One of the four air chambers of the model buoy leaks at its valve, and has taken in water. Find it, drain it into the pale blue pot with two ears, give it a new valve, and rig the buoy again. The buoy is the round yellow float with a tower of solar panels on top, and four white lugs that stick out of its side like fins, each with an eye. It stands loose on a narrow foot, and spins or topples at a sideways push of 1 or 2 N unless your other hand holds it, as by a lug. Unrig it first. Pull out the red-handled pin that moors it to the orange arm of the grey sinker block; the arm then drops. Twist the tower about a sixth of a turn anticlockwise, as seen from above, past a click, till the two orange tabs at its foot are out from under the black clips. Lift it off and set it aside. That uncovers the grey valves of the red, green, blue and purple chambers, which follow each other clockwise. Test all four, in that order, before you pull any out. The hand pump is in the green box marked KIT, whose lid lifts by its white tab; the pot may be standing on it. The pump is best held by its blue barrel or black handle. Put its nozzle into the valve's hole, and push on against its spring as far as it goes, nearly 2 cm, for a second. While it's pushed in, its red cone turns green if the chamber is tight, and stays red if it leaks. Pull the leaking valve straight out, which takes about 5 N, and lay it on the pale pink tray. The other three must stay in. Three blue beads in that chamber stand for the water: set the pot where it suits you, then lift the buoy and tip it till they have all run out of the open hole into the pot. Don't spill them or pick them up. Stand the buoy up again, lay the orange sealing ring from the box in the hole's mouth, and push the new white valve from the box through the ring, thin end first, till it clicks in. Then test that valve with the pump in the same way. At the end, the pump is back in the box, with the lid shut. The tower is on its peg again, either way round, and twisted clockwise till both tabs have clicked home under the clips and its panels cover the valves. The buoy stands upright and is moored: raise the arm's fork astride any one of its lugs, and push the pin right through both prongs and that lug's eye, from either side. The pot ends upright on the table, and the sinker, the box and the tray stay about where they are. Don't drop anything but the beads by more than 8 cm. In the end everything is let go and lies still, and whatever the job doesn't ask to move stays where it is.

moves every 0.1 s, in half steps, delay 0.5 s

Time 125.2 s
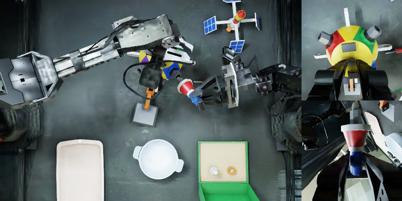C585 R525687270405521478529583453019 L510697302497600502596503471016

L487494523
L490496521
L491496518
L495496511
L499496503
L502496496
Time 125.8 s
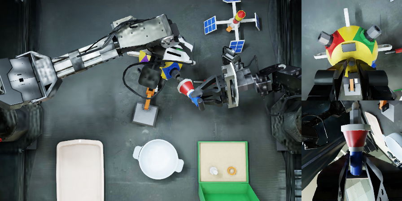C585 R525687270405521478529583453019 L510697303498600502596503470016

L504498495
L505498489
L508498490
L507498488
